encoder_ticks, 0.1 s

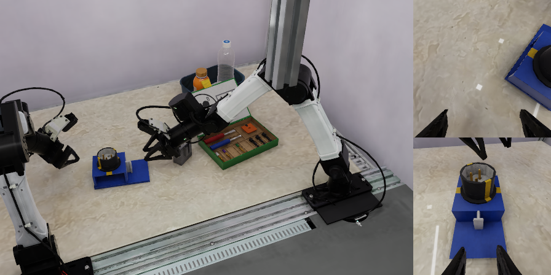R joints 52 121 72 16 -23 -15, 290 77 68, 17 84 -51, 98 -19 1, 37. L joints -1 96 58 -26 33 55, 370 300 82, 35 -55 -76, -88 -46 -7, 80. Camera -643 245 909, 72 -27 -64, -36 -93 -1
2641,3423,2862,2231,1791,1873,37,2041,3140,2703,1757,2426,2672,80

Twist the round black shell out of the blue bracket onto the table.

2645,3424,2863,2259,1779,1889,36,2009,3161,2776,1567,2504,2836,80
